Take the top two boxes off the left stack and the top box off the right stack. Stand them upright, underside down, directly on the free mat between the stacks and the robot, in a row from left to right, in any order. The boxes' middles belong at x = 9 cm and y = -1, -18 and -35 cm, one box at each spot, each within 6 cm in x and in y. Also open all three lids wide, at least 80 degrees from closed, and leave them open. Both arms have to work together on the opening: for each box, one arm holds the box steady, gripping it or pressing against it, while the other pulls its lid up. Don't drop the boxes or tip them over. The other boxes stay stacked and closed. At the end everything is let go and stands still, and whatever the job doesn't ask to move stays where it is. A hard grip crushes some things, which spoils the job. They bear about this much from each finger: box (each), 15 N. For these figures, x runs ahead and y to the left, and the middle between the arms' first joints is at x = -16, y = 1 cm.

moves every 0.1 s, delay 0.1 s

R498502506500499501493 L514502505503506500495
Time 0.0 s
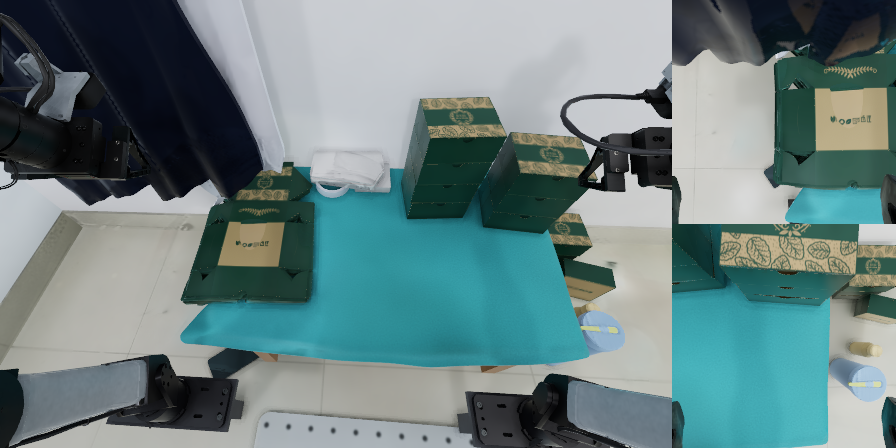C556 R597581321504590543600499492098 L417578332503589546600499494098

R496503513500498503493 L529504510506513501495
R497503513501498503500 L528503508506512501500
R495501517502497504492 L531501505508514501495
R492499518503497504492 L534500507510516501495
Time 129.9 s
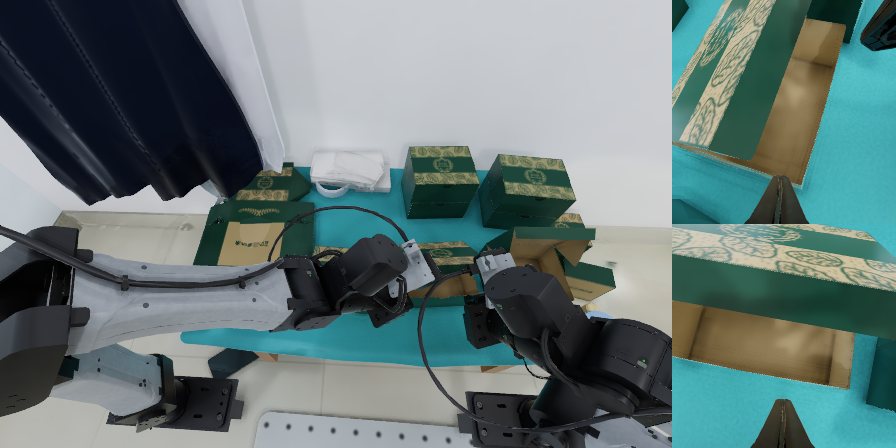C556 R555631298486579560597500523000 L531631305567569529533508406000

R505503506499497499500 L518523504
R504503506499496499500 L510525501
R504504506498496499500 L504527498
R504505506498496500500 L501528497498500503500
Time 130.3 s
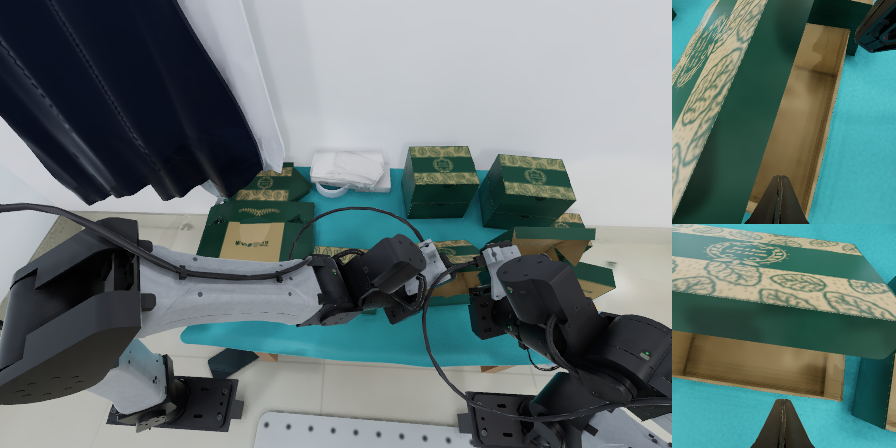C556 R558630302487578561598500521000 L537634307567568529533508406000

R501505508498495500500 L498526496498500504500
R497504510498495500500 L495525495498500505500
R495496514497495499500 L494523494497500505500
R494486518497495499500 L494523494497500505500
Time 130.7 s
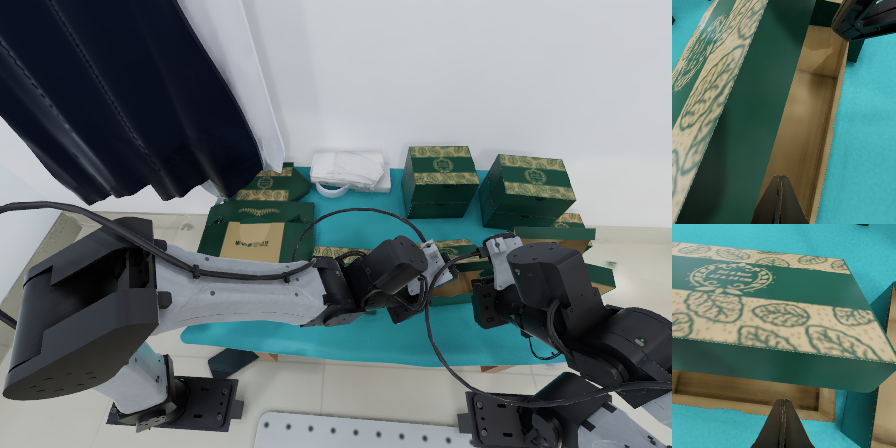C556 R560630305487578561598500521000 L538635307568567530533508406000

R493479523499496500500 L494524494497500505500
R493480524499496501500 L494524494497500506500
R492483525499496501500 L494521495498500505500
R491484527499496501500 L496513495499500503500
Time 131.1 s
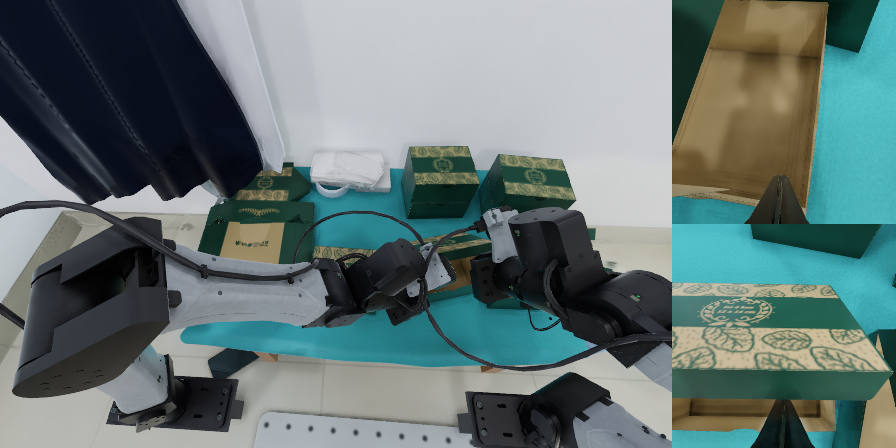C556 R559624312487579560598499522000 L538637307567568530534508406000

R490488528499496501500 L495513495499500504500
R490489530499497501500 L495513496498500504500
R490493531499497501500 L495512496498500504500
R490497531499497501500 L495511497498500503500
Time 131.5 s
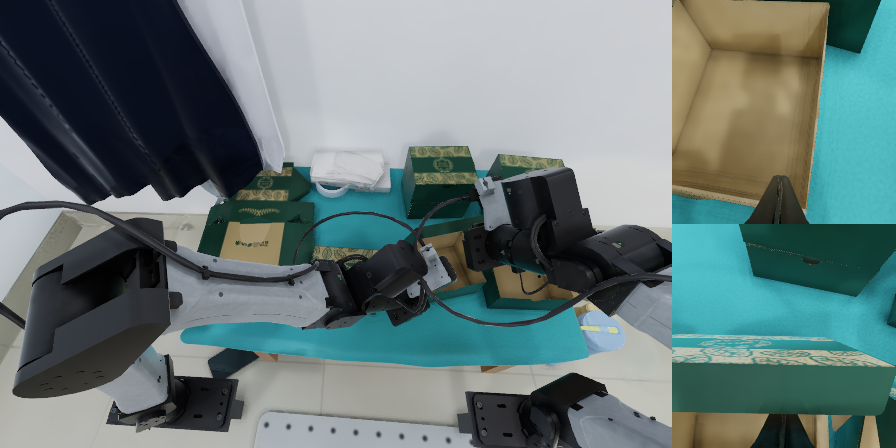C556 R557618324487579559597499522000 L538638307567568531534508406000

R492500520498497501500 L496511497498500503500
R493503517498497501500 L496510497499501503500
R492504518 L496510497499501503500
R492505519 L496510497499501503500
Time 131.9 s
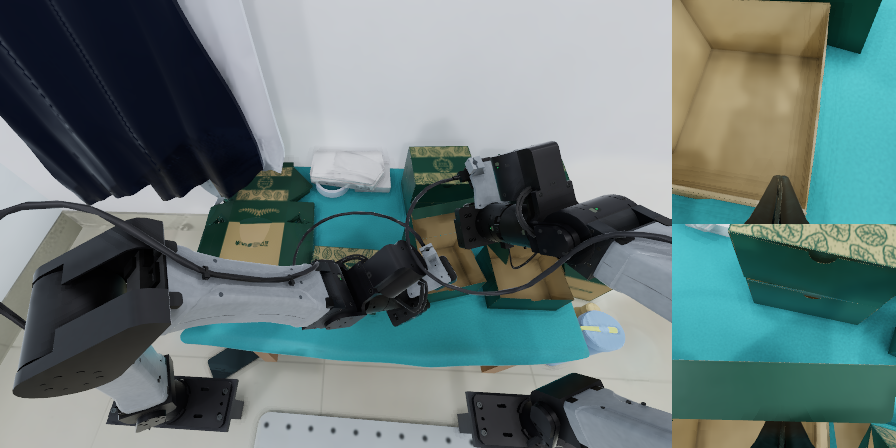C556 R555617332487580559597499523000 L538638307567568531535508407000

R494505513 L497509497
R496504507 L497510497
R497503503 L497509497
R498503497 L497509497
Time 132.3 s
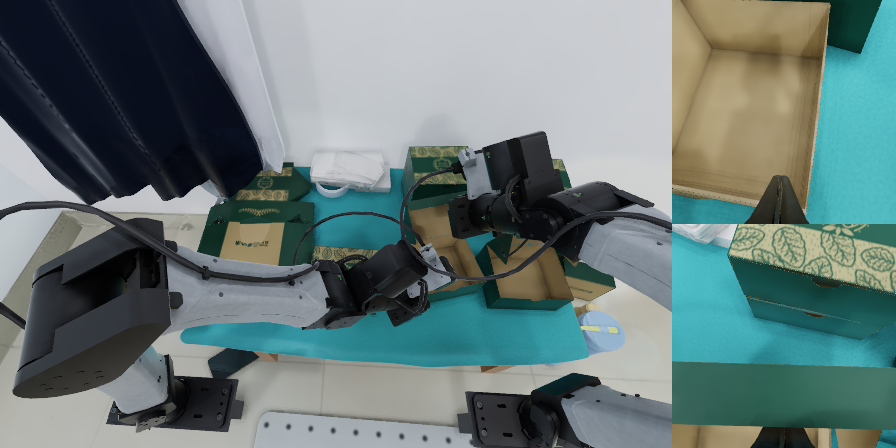C556 R554618336487580559597499523000 L538638307567568531535508407000

R500503494 L497509497
R500503493 L497509497
R501503491 L496510497
R503505489 L497509497
R503507489 L496510497499501503500
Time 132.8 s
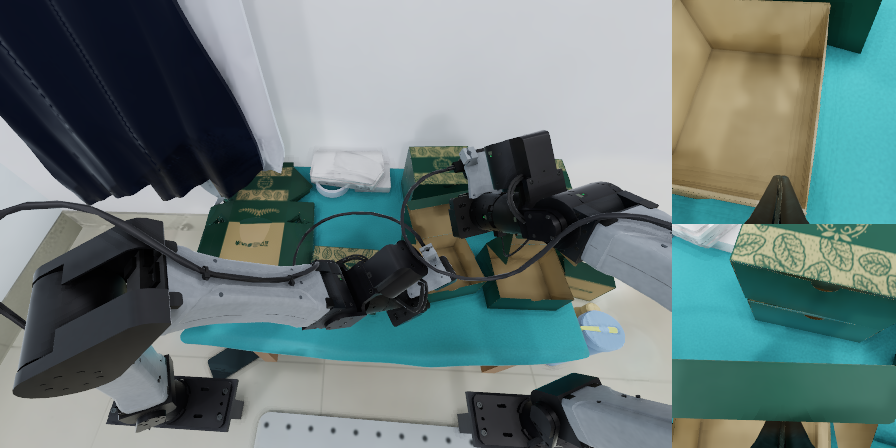C556 R554616336486579560597499523000 L538638307567568531535508407000

R503510486497498500500 L497510497
R503513484496498500500 L496510497
R503515483496498500500 L497509497
R502516485495498499500 L497510497
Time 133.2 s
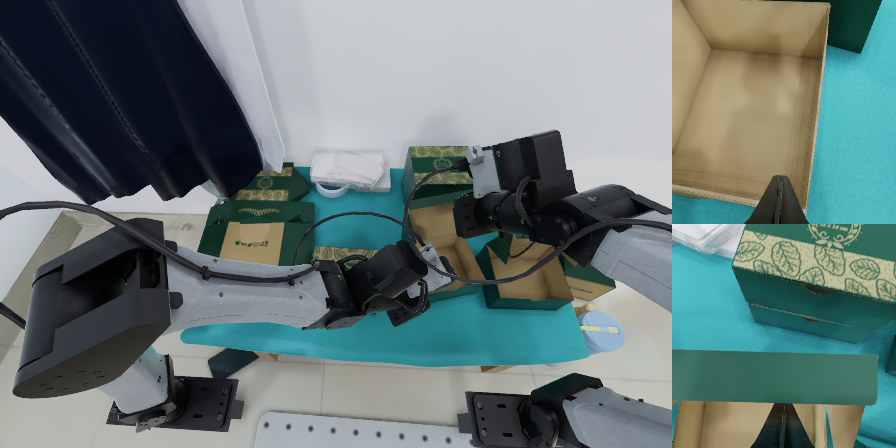C556 R555614335486577562597500523000 L538638307567568531535508407000

R502517487495498499500 L497510497
R501516489495498500500 L497510497
R500516490495498500500 L497510497
R500516490495498500500 L497510497
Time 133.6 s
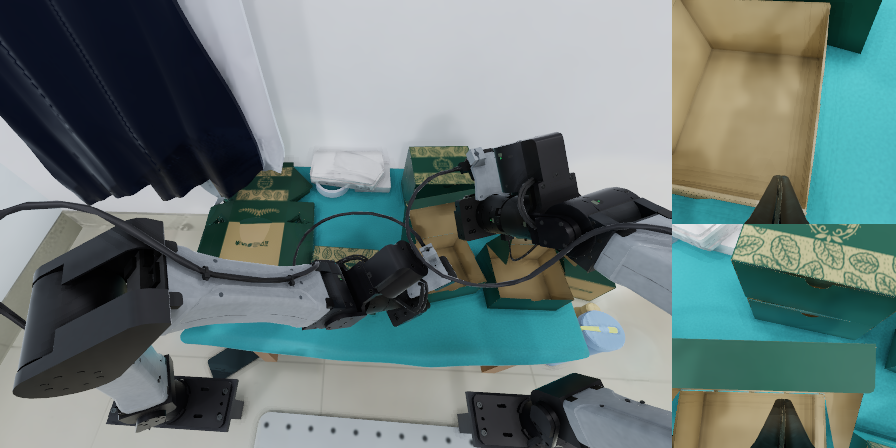C556 R555614334486578561597499523000 L538638307567568531535508407000

R501516490495498500500 L497509497
R501512492496498500500 L496510497499501503500
R500507495 L497509497
R500502497 L497510497
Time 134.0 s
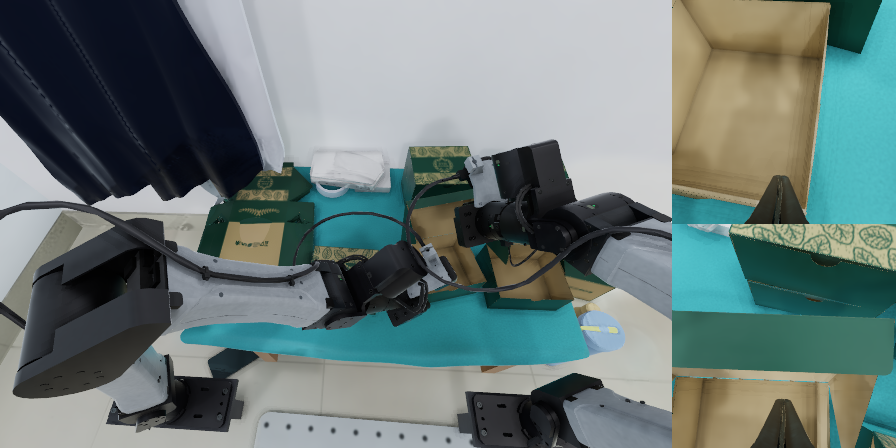C556 R555618332485580558597500525000 L538638307567568531535508407000

R500501498 L497509497
L497509497
L497510497
L497509497
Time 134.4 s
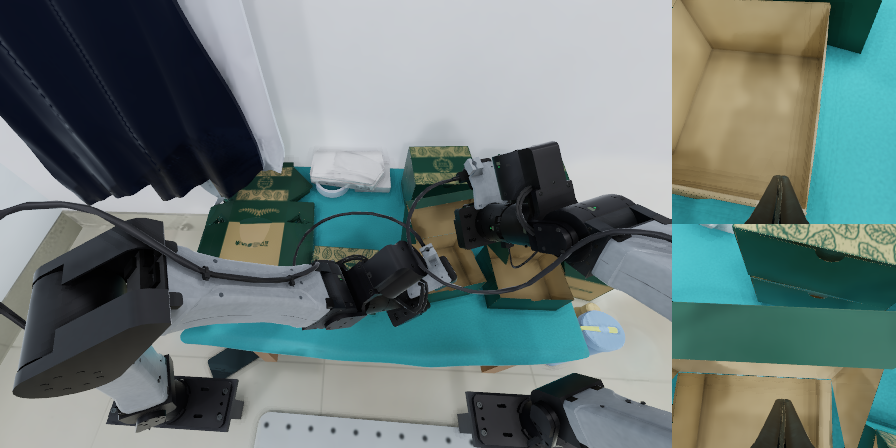C556 R555618331484580558597501525000 L538638307567568531535508407000

L496505497499501503500
L497501497
R500500496 L497494497
R500500492 L497489497
R499500485 L496481497
R497499480 L497473497
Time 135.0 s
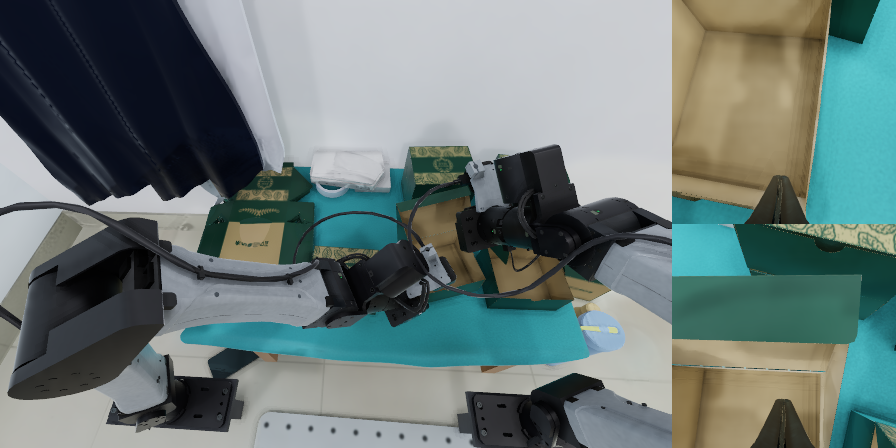C556 R556619330484580557597501525000 L537638307565570530535509407000

R497500472 L489463497500501497500
R498500467 L480455498501501495500
R499500469501503499500 L478451499502502493500
R496499468502504499500 L478451510502503492500
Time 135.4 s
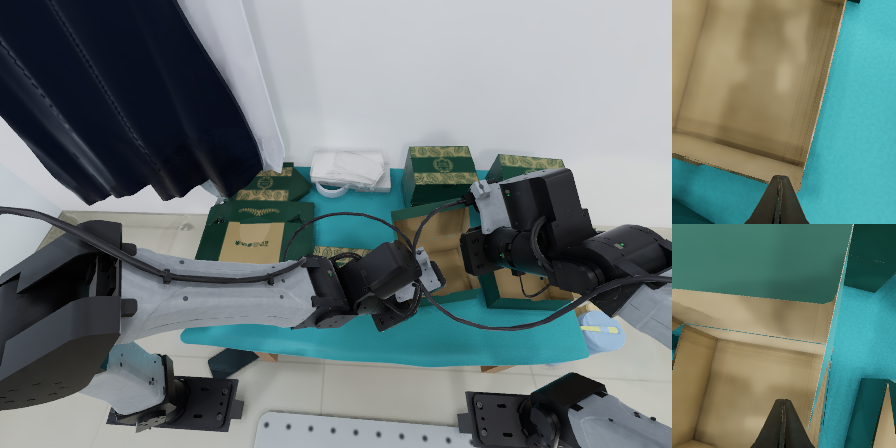C556 R555619319482581556596501528000 L528637303558577527533508406000

R493500466501504499500 L478451521503504492500
R494500466501505500500 L476455525503505493500
R488499471501507500500 L476460525503508493500
R481500473500509500500 L476462526503510494500
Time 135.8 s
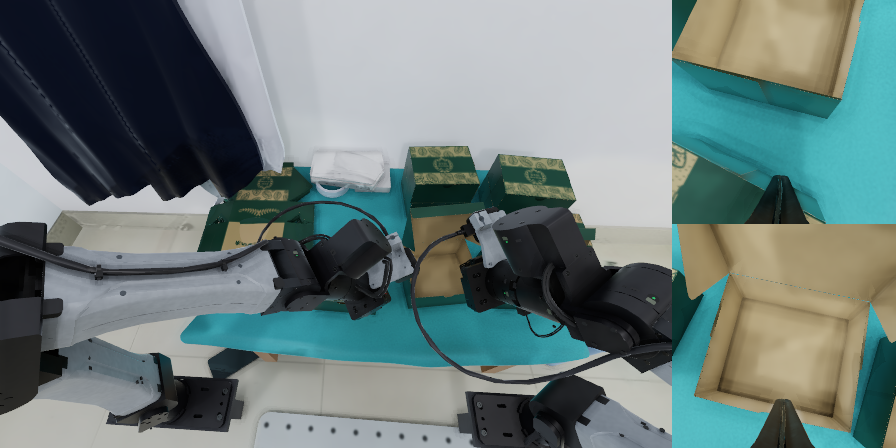C556 R551619306482581555595500531000 L517633308555580524533505406000

R480500478499510500500 L478464526504511494500
R474497488499513501500 L479463526505512494500
R466494496499514501500 L480460528506512493500
R461490501500513503500 L482458529507512492500
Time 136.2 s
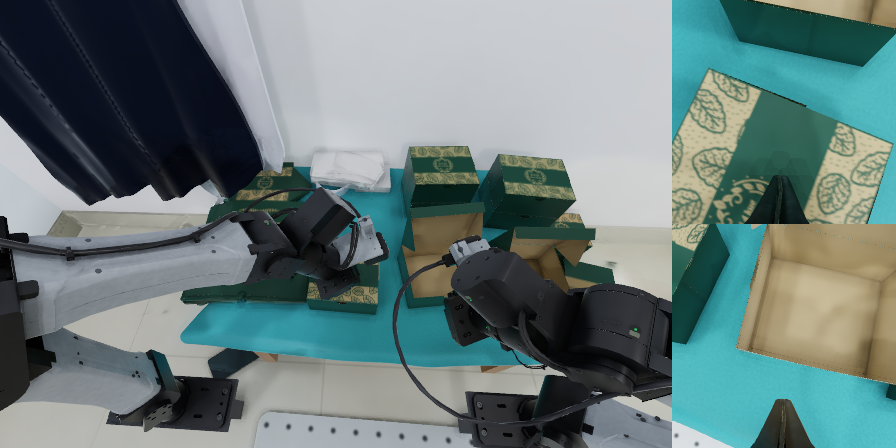C556 R545622296485584551595499530000 L506634313551584516529501404000

R458489502500513504500 L485454533508512491500
R456488502499513504500 L486453536509513490500
R455489502499511503500 L487455537510512490500
R453491501499511503500 L489465540511511491500
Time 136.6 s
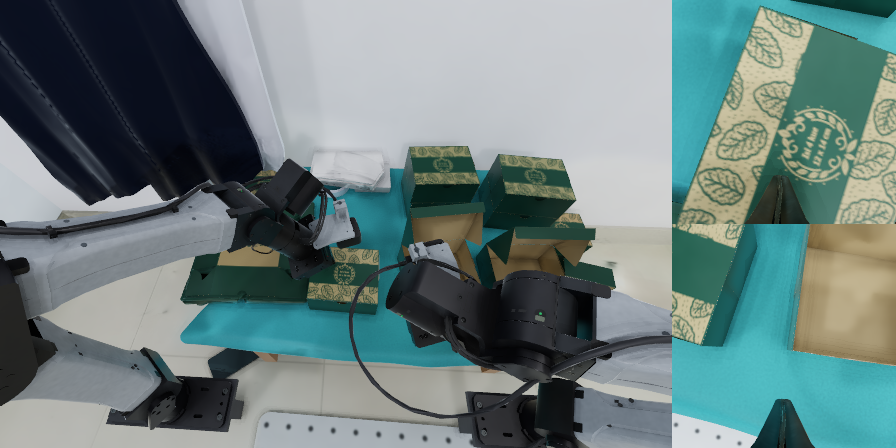C556 R533623294492588547597497523000 L495633320548587508524496403000

R452492500498510503500 L489474542510510491500
R452493500498509504500 L489478542510508492500
R451494498497508504500 L493485539511507492500
R449496496496508503500 L498491537512507492500
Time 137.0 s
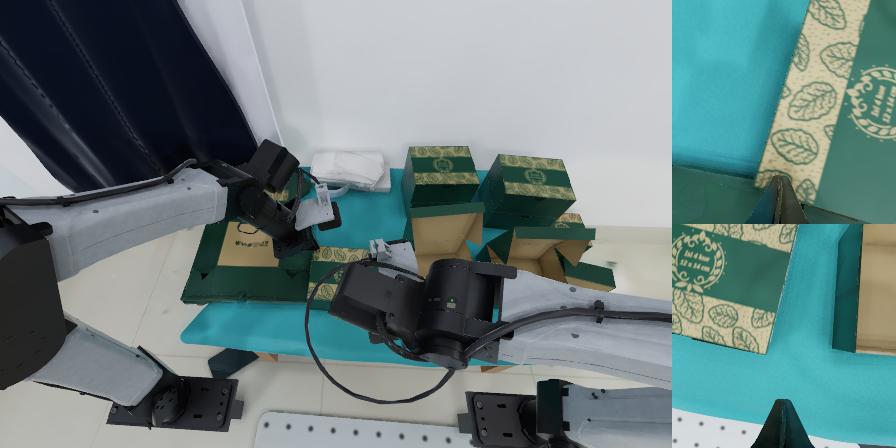C556 R520624294497591542599496515000 L487634329549587504519494402000

R450497495496507503500 L499495535511506492500
R449502495496507503500 L501488527510504492500
R451504496496506503500 L503482520510503493500
R453506496496506503500 L506475517510503493500
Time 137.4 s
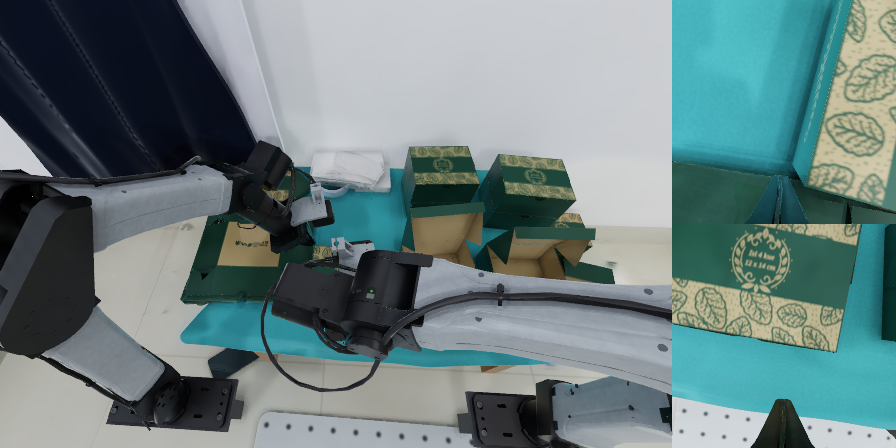C556 R505625293500593536600497508000 L485640335551586504516495401000

R465504496498504503500 L505476515509503493500
R473508498499503503500 L505476515509502494500
R478510500501502502500 L505476515509502494500
R479513501 L504477514508501494500
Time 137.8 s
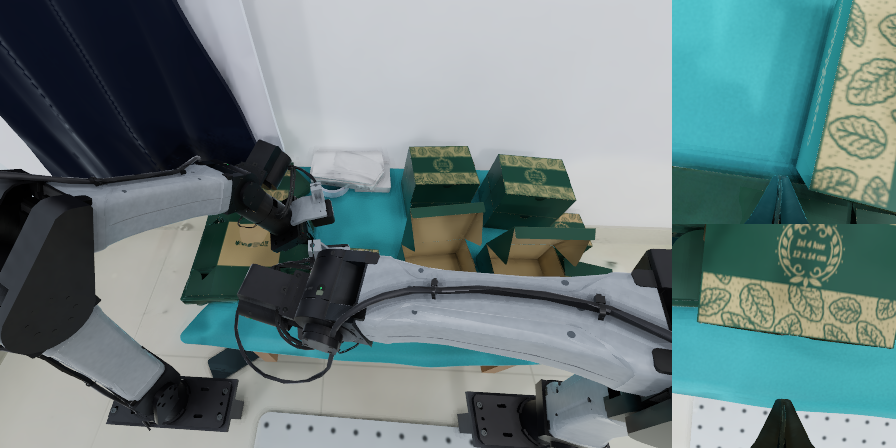C556 R497628293502595533600497505000 L485639336552585504514496401000

R479512502 L504478512507501495500
R480508501502500503500 L504481510506501496500
R481506501502500503500 L504487506504500498500
R483506501 L501494503
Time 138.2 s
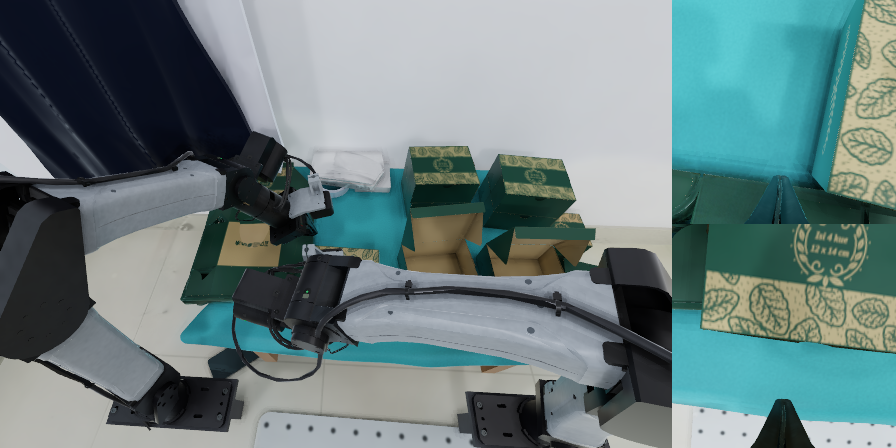C556 R495632293502595532600497504000 L486635339556583508513501401000

R484508501
R483508501
R485507501
R486504500
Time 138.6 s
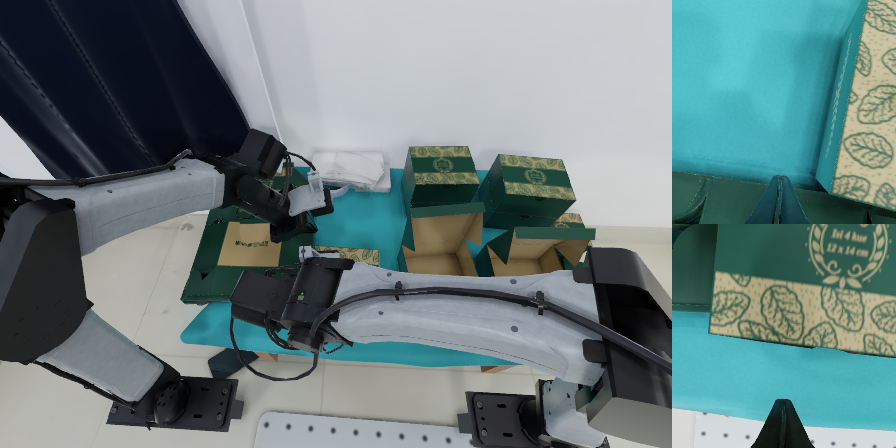C556 R494634294502595532600497504000 L486634339556582509513502401000

R487501500
R487501500
R487501500
R487501500
R490500499
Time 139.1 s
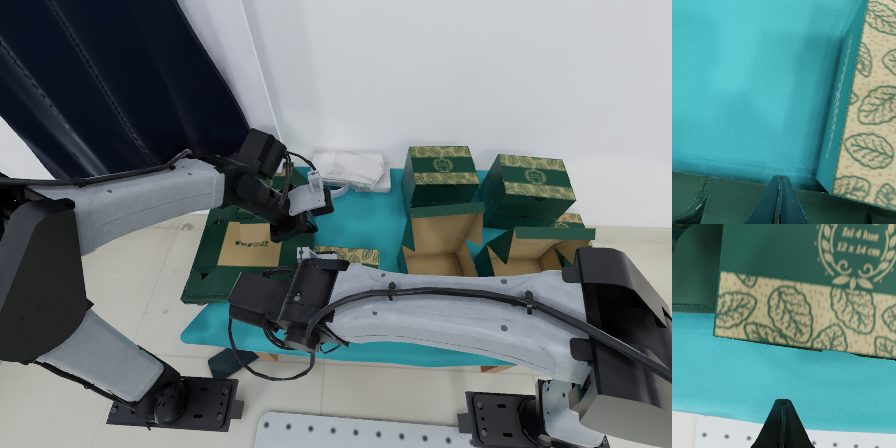C556 R492635294501595532600497504000 L486634339556582509513502401000

R493498500
R496498501
R499499502
hold
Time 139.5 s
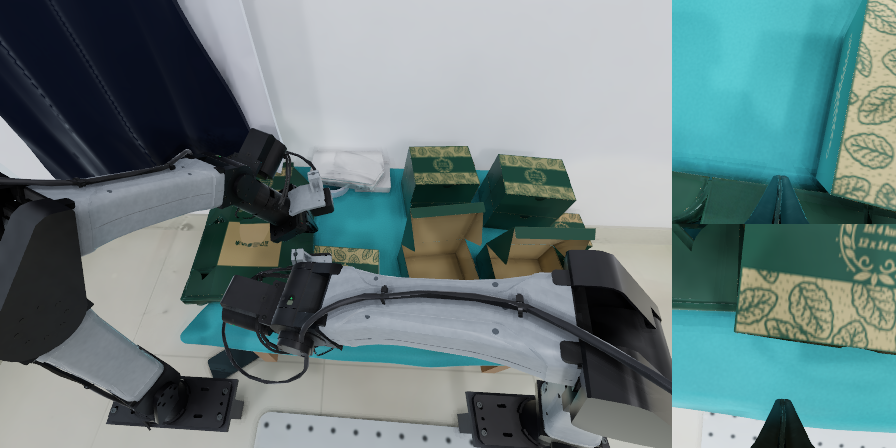C556 R490635293500594533600499504000 L486634339556582509513502401000

hold
hold
hold
hold
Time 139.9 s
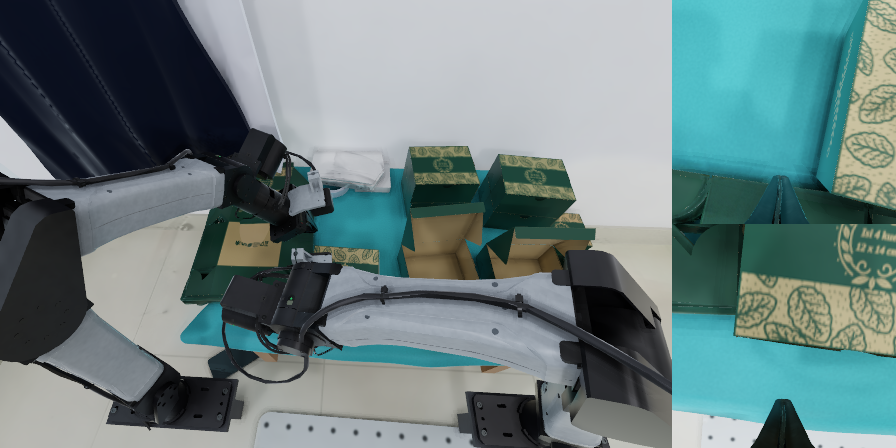C556 R490635294500594534600498504000 L486634339556582509513502401000

R500509503 L506509499
R500519506 L512517498500501500500
R505524511 L513526493
R513527515498500495500 L511538483496502502500
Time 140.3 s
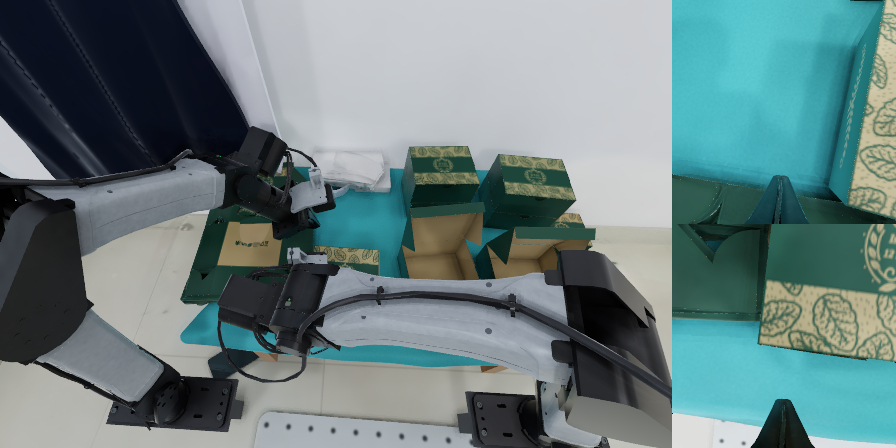C556 R487636295496594535600503504000 L488632342558580514514507401000

R516522515498499494500 L503541478493501503500
R516516516498499494500 L498536478493501504500
R515511513498499495500 L497527481494500504500
R514510513497499496500 L498523482495501503500
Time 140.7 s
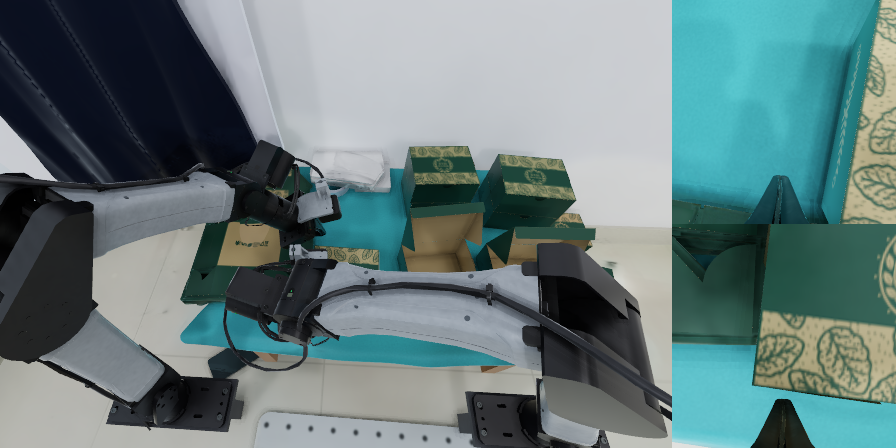C556 R487640299497593535600502504000 L490638339558580513514506401000

R517509509497498496500 L502520484495499502500
R521509504497496496500 L505518485496498502500
R524509499497495496500 L507516486496497502500
R526505497497494497500 L506515486496496503500
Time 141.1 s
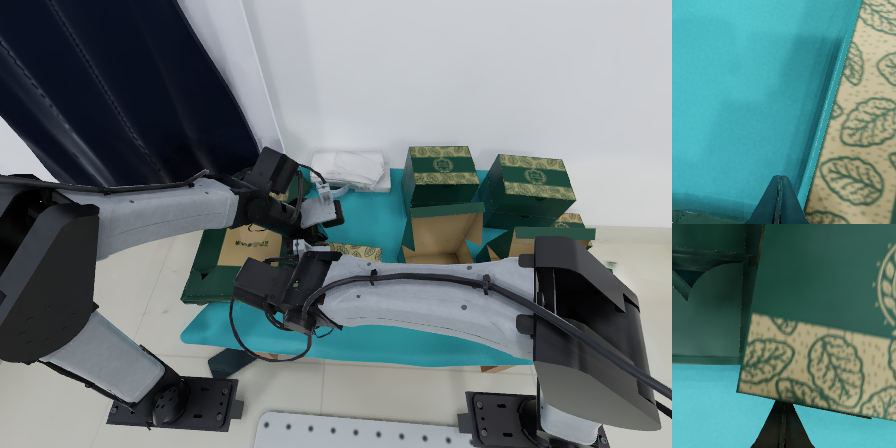C556 R490642302499594535600500505000 L492639337558580514515506401000

R520497499498496499500 L503515487496497503500
R514492500498497501500 L500516487496498502500
R511492501 L498518488496500502500
R511493501 L498518487496501502500
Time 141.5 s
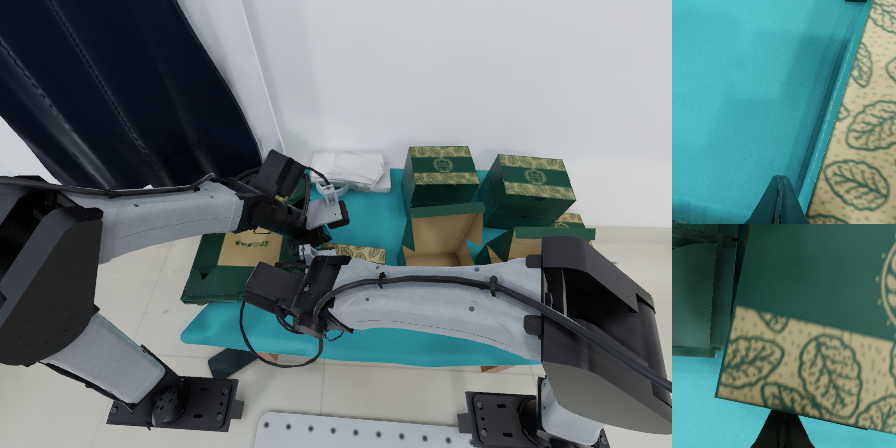C556 R493644301499594534600498509000 L493640337557581516519506402000

R511492501 L498518487496501502500
R511490501 L498518487496501502500
R511487501 L498517487496501502500
R510485501 L498517487496502502500
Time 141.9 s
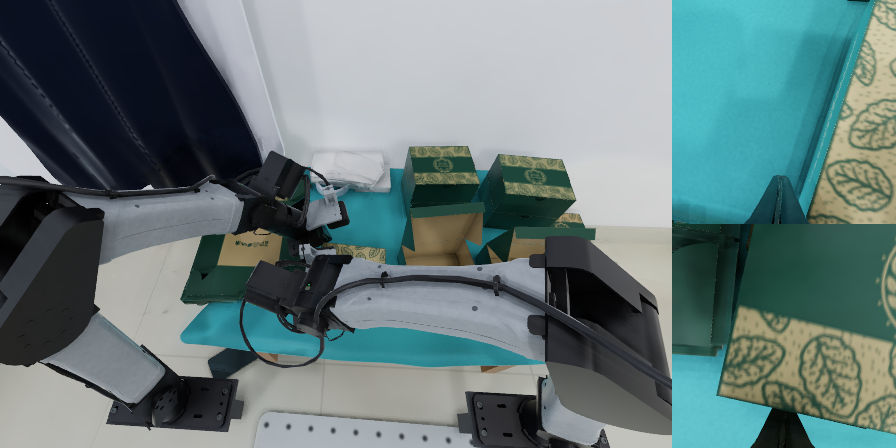C556 R493643301499594534599498510000 L493640337557581516520506402000

R509483502 L498517487496502502500
R507482503 L498516487496502502500
R504483503 L499514488496502502500
R502483505500500503500 L500511490496502502500
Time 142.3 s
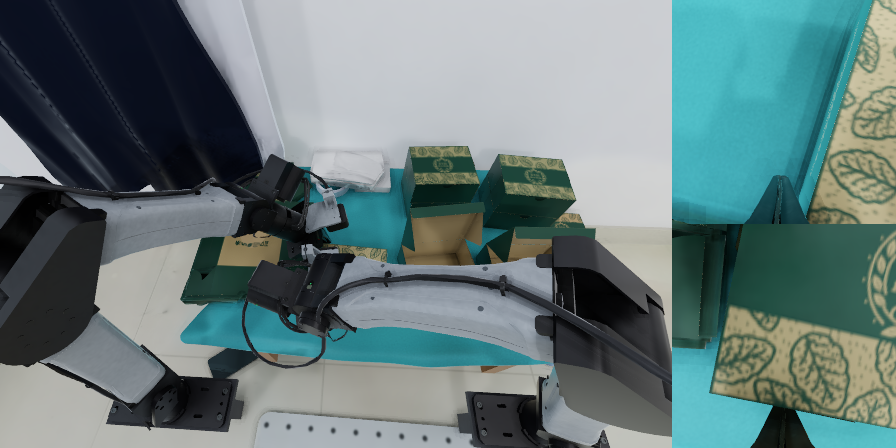C556 R495643300501595532599496510000 L493642336556581516520505402000

R502483506501500504500 L501508493497502501500
R501483506501500504500 L500508494497501501500
R502484506501501504500 L500508494497501501500
R502484506501501504500 L500507494497501501500
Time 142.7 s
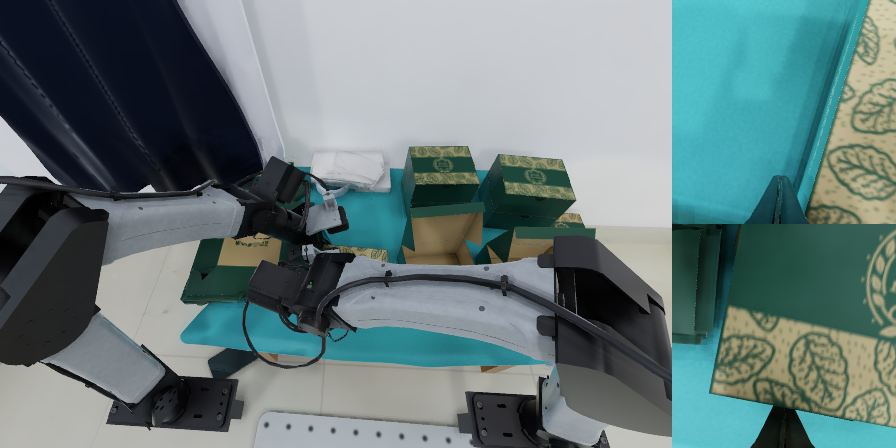C556 R495642299501595532599496510000 L493643336556581515519505402000

R502486507502501503500 L500506494
R502492507 L500504496
R503497506 L500504496
R503499506 L500503496
